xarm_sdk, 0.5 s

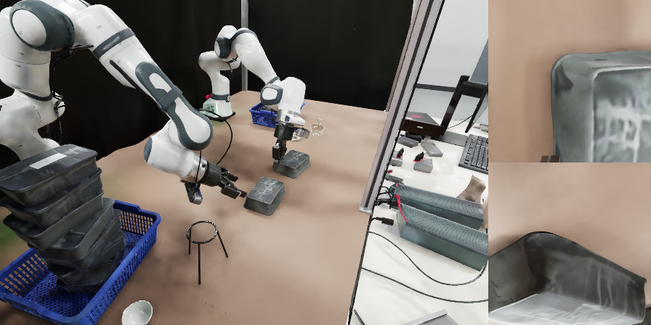R 572 -207 83, 50 63 -60, -76 65 4, 88. L 619 -4 78, 0 -45 -89, 3 -89 45, 0. Camera 948 -853 630, -42 75 -51, 87 49 0
right.set_servo_cartesian([571.6, -207.0, 83.2, 175.9, 53.2, -133.5])
right.set_gripper_position(850)
left.set_servo_cartesian([619.0, -4.3, 77.8, 153.0, 0.7, 1.6])
left.set_gripper_position(0)

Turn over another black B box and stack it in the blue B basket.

right.set_servo_cartesian([577.4, -207.8, 73.2, 179.9, 52.4, -129.8])
left.set_servo_cartesian([621.3, -3.1, 79.0, 155.4, -0.1, 2.8])
